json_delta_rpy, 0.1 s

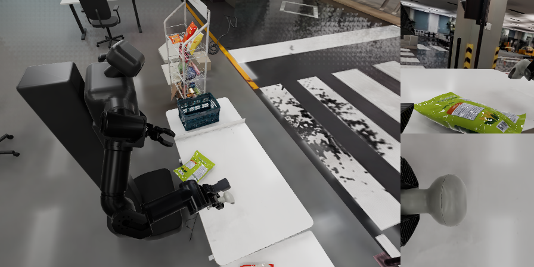R 335 -402 110, 48 0 -88, -1 -100 -1, 29. L 204 48 170, 78 -59 -21, -27 -1 -96, 80. Camera 103 -732 1139, 22 61 -76, 94 -34 0

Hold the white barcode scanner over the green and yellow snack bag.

{"right": {"position": {"x": 2.4, "y": -13.4, "z": -3.8}, "rotation": {"roll": 0.0, "pitch": 0.2, "yaw": -0.9}, "grip": 0.00}}
